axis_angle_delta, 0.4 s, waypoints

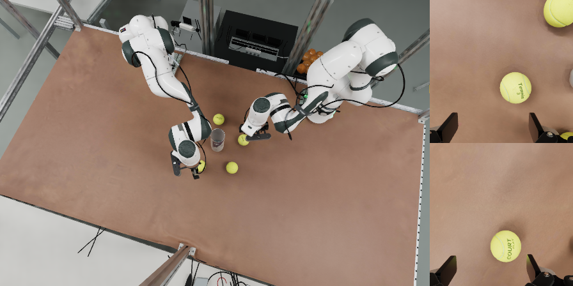R 566 -75 150, 0 0 -100, -85 -52 0, 89. L 288 168 153, -2 3 -100, 38 -92 -4, 89. Camera 779 107 1433, -28 -9 -96, -30 95 0

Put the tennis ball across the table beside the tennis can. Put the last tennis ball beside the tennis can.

right position: 0.0 0.0 0.0; rotation: 0.02 -1.00 0.04 0.1; gripper: 8.9
left position: 0.1 -0.3 -0.2; rotation: -0.45 0.88 -0.18 0.3; gripper: 8.9
